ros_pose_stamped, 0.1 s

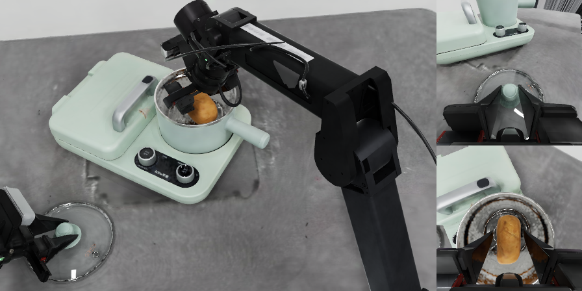R 460 -38 122, 34 21 -92, 51 -86 0, 61. L 245 214 42, 43 -70 -57, -84 -53 2, 30. Camera -152 -9 763, 61 -7 -79, -11 -99 0
right_pose: {position: {x: 0.4595, y: -0.0376, z: 0.1219}, orientation: {x: -0.944, y: -0.259, z: -0.197, w: 0.055}}
right_gripper: {position: 0.0614}
left_pose: {position: {x: 0.2446, y: 0.2142, z: 0.0415}, orientation: {x: 0.778, y: -0.424, z: 0.402, w: 0.231}}
left_gripper: {position: 0.0304}

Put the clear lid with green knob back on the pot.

right_pose: {position: {x: 0.4568, y: -0.0388, z: 0.1343}, orientation: {x: -0.944, y: -0.259, z: -0.199, w: 0.056}}
right_gripper: {position: 0.0622}
left_pose: {position: {x: 0.2450, y: 0.2141, z: 0.0552}, orientation: {x: 0.779, y: -0.423, z: 0.401, w: 0.231}}
left_gripper: {position: 0.0000}
